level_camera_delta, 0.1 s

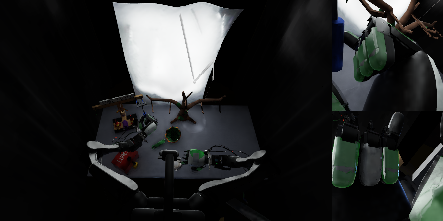R 127 1126 356, -46 78 -43, 89 38 -26, 50, tips 37 110 70, 42 35 76, 23 75 5, 37 73 -8, 46 76 -27. L -144 1102 686, -23 39 89, 95 -12 29, 19, tips 22 -94 80, 22 -48 82, 17 -74 18, 35 -74 8, 51 -73 -3. Camera 1291, 0 83 56, 100 0 0

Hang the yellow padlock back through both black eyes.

R541496511485509496507t500500500i500500500 L500500500500500500481t500500500i500500500
